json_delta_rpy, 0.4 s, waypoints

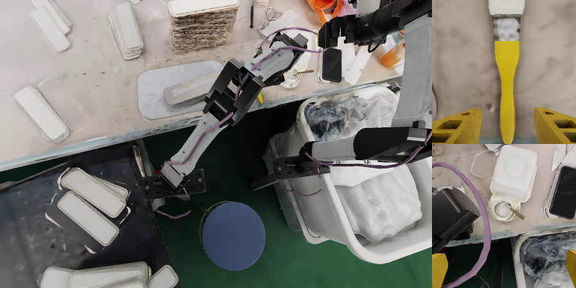R 286 -278 319, 49 -1 -87, 0 -100 1, 94. L 332 -138 53, 24 4 -97, 12 -99 -2, 43. Camera -100 159 769, 28 -12 -95, -15 -99 8

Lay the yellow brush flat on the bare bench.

{"right": {"position": {"x": -0.1, "y": 0.0, "z": 0.0}}, "left": {"position": {"x": 14.1, "y": 0.2, "z": -43.6}, "rotation": {"roll": -0.6, "pitch": -0.5, "yaw": -1.0}, "grip": 0.44}}
